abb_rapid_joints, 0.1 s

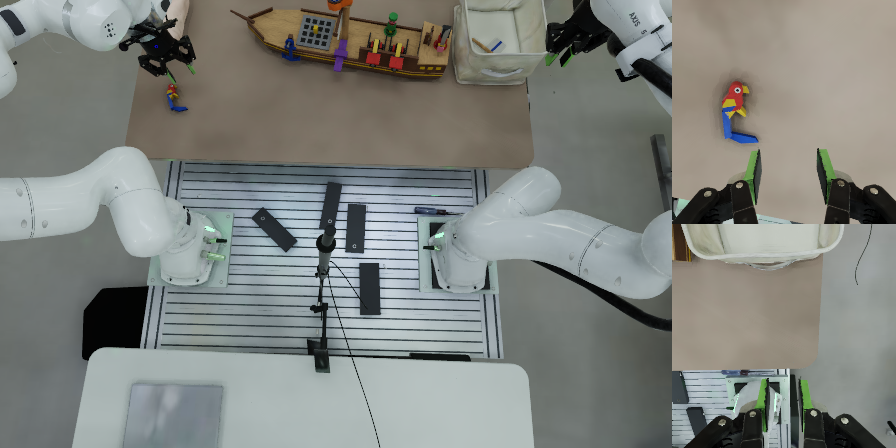R joints 40 -48 -39 -129 -28 86 13, 349 -520 282, 0 1 -100, 0 -100 -1, 29. L joints -63 -46 62 -146 37 116 -53, 407 408 102, 2 -10 -99, 43 -90 10, 53. Camera -240 -26 1003, 25 0 -97, 3 -100 1
T_ROB_R: MoveAbsJ [40.4,-48.2,-38.9,-128.7,-28.0,86.4,13.4], vmax, fine, tool0;
T_ROB_R: g_MoveTo 28.7;
T_ROB_L: MoveAbsJ [-62.9,-45.8,62.2,-145.8,37.2,116.2,-53.2], vmax, fine, tool0;
T_ROB_L: g_MoveTo 53.5;

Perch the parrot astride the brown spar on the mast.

T_ROB_R: g_MoveTo 28.3;
T_ROB_L: MoveAbsJ [-65.1,-42.9,68.5,-138.8,34.3,108.0,-48.2], vmax, fine, tool0;
T_ROB_L: g_MoveTo 53.1;
